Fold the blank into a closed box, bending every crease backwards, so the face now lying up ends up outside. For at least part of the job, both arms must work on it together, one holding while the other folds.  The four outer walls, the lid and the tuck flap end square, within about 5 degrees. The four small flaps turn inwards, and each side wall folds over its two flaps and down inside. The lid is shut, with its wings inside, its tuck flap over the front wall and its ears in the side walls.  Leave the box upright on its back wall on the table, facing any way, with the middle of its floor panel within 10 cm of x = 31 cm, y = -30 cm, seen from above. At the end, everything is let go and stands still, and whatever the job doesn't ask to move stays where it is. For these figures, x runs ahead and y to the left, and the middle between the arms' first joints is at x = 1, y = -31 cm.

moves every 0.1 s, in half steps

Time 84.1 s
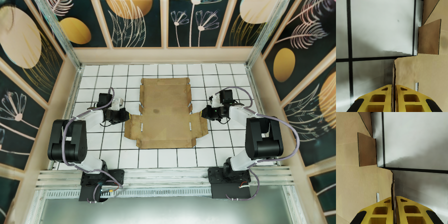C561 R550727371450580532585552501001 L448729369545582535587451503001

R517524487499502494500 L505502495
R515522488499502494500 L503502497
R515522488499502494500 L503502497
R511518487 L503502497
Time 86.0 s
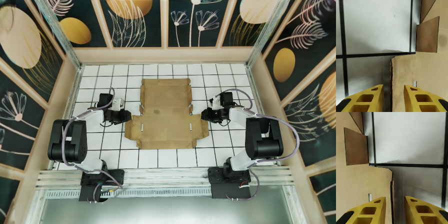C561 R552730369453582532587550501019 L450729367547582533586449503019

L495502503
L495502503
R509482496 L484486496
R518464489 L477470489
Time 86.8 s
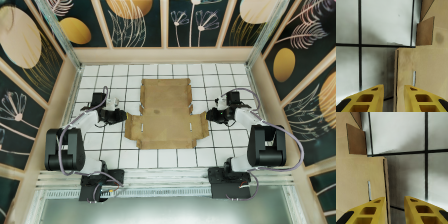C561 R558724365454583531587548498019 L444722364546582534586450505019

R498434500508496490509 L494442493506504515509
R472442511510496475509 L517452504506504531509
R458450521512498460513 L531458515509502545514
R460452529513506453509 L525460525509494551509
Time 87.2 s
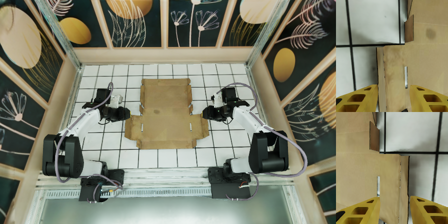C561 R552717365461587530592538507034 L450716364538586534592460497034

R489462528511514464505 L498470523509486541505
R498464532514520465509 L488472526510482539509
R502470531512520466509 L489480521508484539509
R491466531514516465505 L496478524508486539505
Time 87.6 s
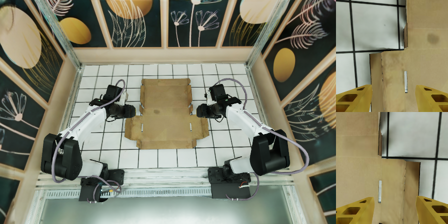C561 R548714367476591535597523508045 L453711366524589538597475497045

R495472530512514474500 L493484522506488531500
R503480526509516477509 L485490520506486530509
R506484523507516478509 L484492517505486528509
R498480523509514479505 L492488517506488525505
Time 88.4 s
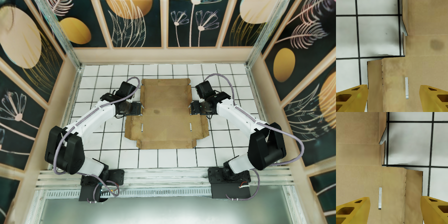C561 R544710370493592539600504507055 L457709369507591540600493498054

R503484518507512488500 L485490512506490517500
R506486517508512492500 L482492511505490513500
R506486517507510494500 L485492512505492511500
R504486517507510496500 L486492512505492511500
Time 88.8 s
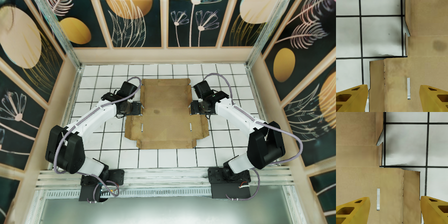C561 R545710370497592540600501505055 L456709369504591541600496499054

R502488516508508498500 L488492511505494511500
R501494510506504499500 L490494511504494509500
R500496506 L491496506503496505500
R497498505 L495500503
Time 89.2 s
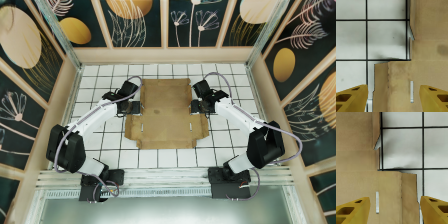C561 R545709371500591542600499502055 L455708370500591543600500502054

R497498505
R497498503
R497498503
R497498503
R497498503
R497498503
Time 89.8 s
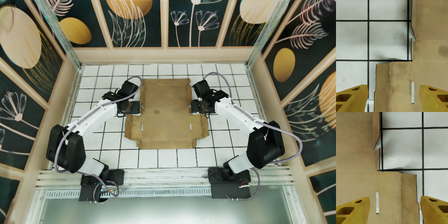C561 R545709372500591542600499502055 L454708370499590543600500502054

R497498503
hold
hold
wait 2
R492510527496500501500 L509510527498500499500
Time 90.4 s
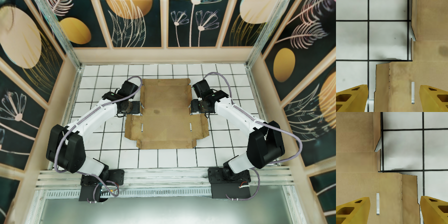C561 R545709372499591543600500502055 L455708370499590543600500502054

R487520553494500500500 L516520554496500499500
R485524562494500500500 L518522563496500499500
R486530566492498502500 L521518573497502497500
R489528569492498502500 L518514580499502494500
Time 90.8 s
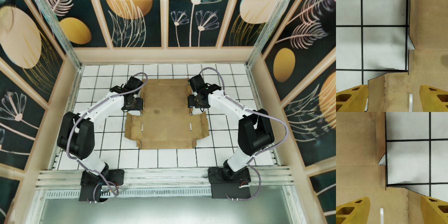C561 R541713382501592540600498501055 L457713379496593538600503503054

R487522563493496504500 L519510576500502494500
R486526566493496504500 L521516575499504494500
R485530564490496502500 L524520576497504495500
R488528559490496502500 L520518571497504495500
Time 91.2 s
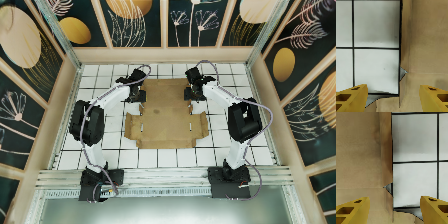C561 R538716395501592539600499501055 L461716392496593537600503504054

R490534556486496502505 L517524568493504496506
R492538556484496502505 L514528564491504496506
R493536547484496502500 L513524559491504496500
R502550522484496500500 L505538536489504497500
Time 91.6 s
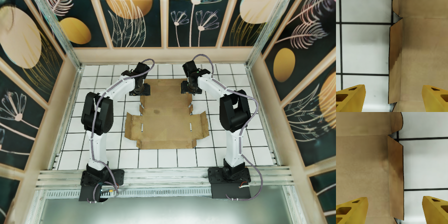C561 R535720407500592539600500501059 L464720404497593537600501504059

R508562500483496498500 L500550515489504499500
R508570498485496500500 L498560509491504498500
R505574505488496501500 L500564515495504497500
R489556505490496502500 L517546516
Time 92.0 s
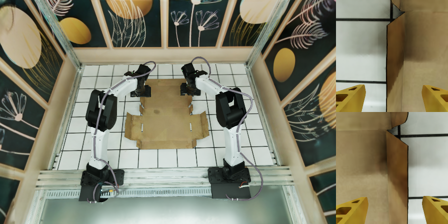C561 R535728408501594535600498501059 L464728405496594533600503504059

R473538501492496502500 L533528514
R460520496495498503500 L546514511500502494500
R449508494 L559502514502502493500
R444510490495498503500 L564498508502502493500
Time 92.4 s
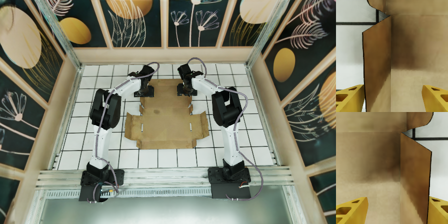C561 R529729410499593536600500504059 L470729407498594534600501502059

R447516487492500502500 L560504501
R473522484489504499500 L533510493
R497524480487506497500 L513514493494498500500
R536524470486506495500 L475512482492496502500
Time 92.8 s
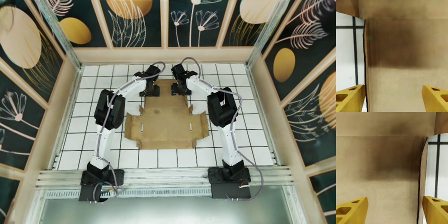C561 R522729410497593537600501505059 L477729408500594535600500501059

R561520466488504495500 L450508476494498501500
R579520455488504495500 L431508464494498501500
R590500458493504498500 L421492467
R563476457492500502500 L451466469499500494500
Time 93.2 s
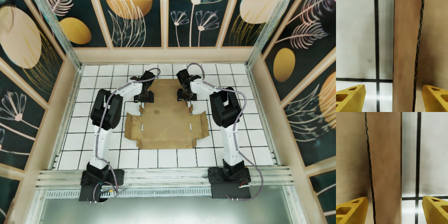C561 R532736403503596529600497501059 L466736400494596527600505504059

R531466451487498505500 L485454465496502491500
R507476438481496505500 L505464453489504490500
R504494420472494503500 L506480436480506493500
R507500414468496502500 L504490429476506494500
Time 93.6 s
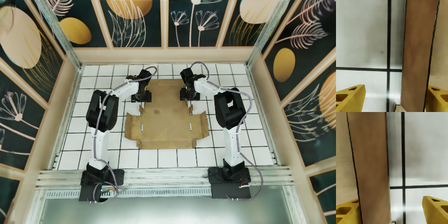C561 R534733401501596527600498501059 L465733397496597525600503504059

R508498426474496503500 L504488441480504495500
R507494432476498502500 L503484446484502494500
R508492436478498502500 L502482452486502493500
R506492436478498502500 L502480452486500493500
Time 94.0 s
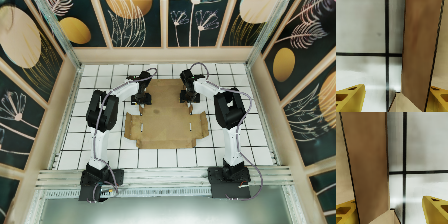C561 R534734396501598520600498502059 L465734393497598518600503503059

R506490436480498501500 L503480454486500495500
R507490438480500503500 L503480454486500495500
R507490438480500503500 L503480454486500495500
R507490440480500503500 L501480454488500495500
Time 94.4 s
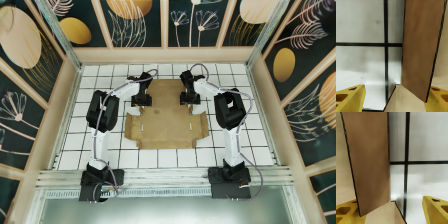C561 R534734393501599517600498503059 L465734390497599514600503503059

R508492444482500503495 L500480461490500494495
R507490449484502502495 L501478465492500494495
R508490452484502502492 L501478471492500494492
R507488457486502502492 L501478473495500495492
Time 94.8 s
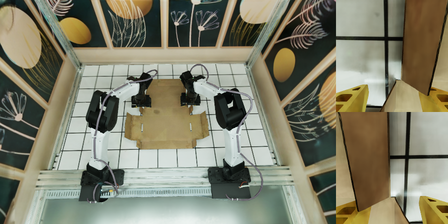C561 R534734392501599515600498503050 L465734388497599512600502503051

R508488459486502502492 L501478473495502495492
R507488461488502503492 L500478475495500495492
R506490466490502502492 L501480479495500495492
R504494474492500500492 L501490487497500497492
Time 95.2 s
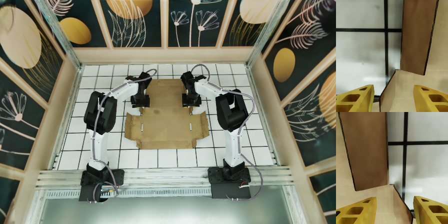C561 R535732388500599511600500502038 L466731386499599511600500503039

R503500487494500500492 L499500490496500499492
R500504494496500499492 L499506494498500500492
R500504500498500500492 L500504498498500500492
R500504502500500500492 L500504500500500500492
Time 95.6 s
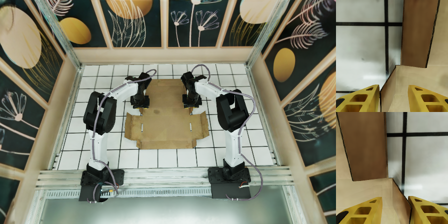C561 R535732386500600509600500502026 L465731385500600509600500503027

R499504504502500500492 L500502502500500500492
R501504504502500500492 L501502504500500500492
R501504504502500500492 L501502504500500500492
R501504504502500500492 L501502504500500500492
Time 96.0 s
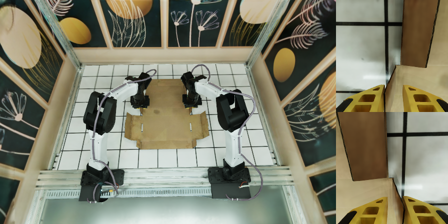C561 R535732386500600509600500502014 L465731385500600509600500503015

R501504504502500500493 L501502504500500500492
R501504504502500500495 L500502502500500500494
R499502504502500500495 L501502504500500500495
R499502504500500500495 L501502504500500500495
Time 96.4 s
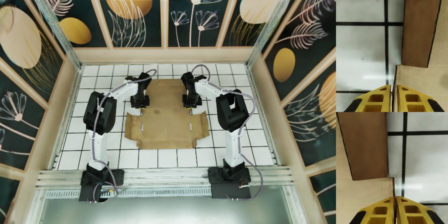C561 R535732386500600508600500502002 L466731385500600509600499503003

hold
L497502503
R501502504 L497502503
R501502504 L497502503
R501502504500500500506 L497502503
L497502503
L497502503
L497502503
L497502503
L497502503
L497502503
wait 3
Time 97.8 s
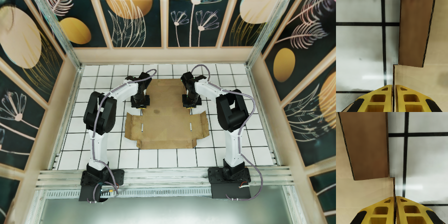C561 R535732386500600509600500502001 L466731385501600509600499503001

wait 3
R500500500500500500521 L500502500500500502521
R500500500500500500521 L500502500500500500521
R500500500500500500512 L500502500500500500513
hold
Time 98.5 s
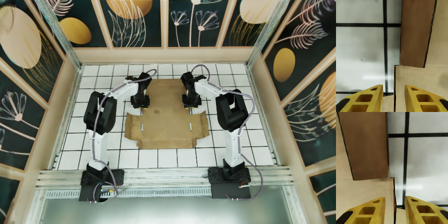C561 R535732386500600509600500502021 L466731385500600509600500503021

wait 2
R501476498506500500510 L501476496506500499509
R501452496513500501510 L500454494512500499509
R502430493518500499514 L498430492518500499514
R506408490525500500509 L499408488523500500510
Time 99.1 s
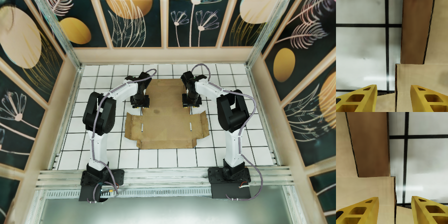C561 R534729387499599512600501503037 L466728385499599512600501503036

R508420459531500500506 L500418461531500498507
R512448427534502497500 L499444430535500499500
R514476410536504497500 L498470412537500499500
R508482419541504500500 L506476426545498497500
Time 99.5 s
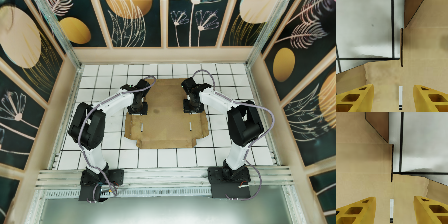C561 R536723373499597523600499506041 L464723370496598522600504500040

R506478434548506502500 L513470445552496493500
R506474443550508504500 L512468451555494490500
R506474443551510506500 L510466450555492490500
R507476440551510506500 L509468448555492490500
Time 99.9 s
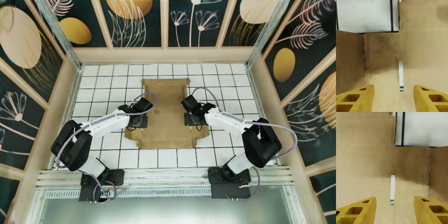C561 R536722359498592540600498508041 L465722356496592539600505498040

R511478439551512506500 L507470449553490489500
R513478437551514506505 L505472445553490489505
R515478438551516507505 L502472444553488489505
R520480439550516508500 L501472440553488489500
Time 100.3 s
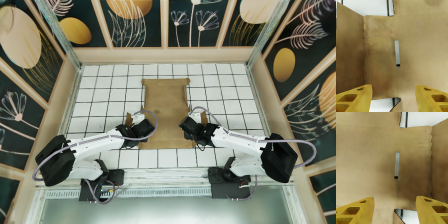C561 R534721345496582557599497511045 L466721343498582557600506495045

R523480438550518508500 L497474439550486487500
R527482437550520508500 L490476438550484487500
R535484435549520506500 L481478435548482488500
R546488463538522503500 L472482462537482491500
